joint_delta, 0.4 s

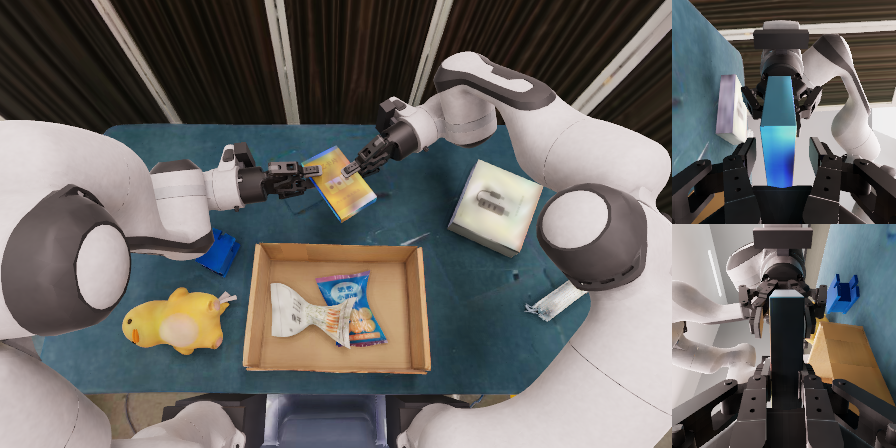R joints -32 59 39 -86 35 80 -87, 528 -54 193, -58 81 -3, 5 0 -100, 20. L joints 2 27 0 -130 -96 92 25, 516 21 194, 15 -99 1, -5 1 100, 48. Camera 150 -27 874, 36 0 -93, 1 -100 0

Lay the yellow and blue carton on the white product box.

R470464488457514521490480 L556481544486579445494537
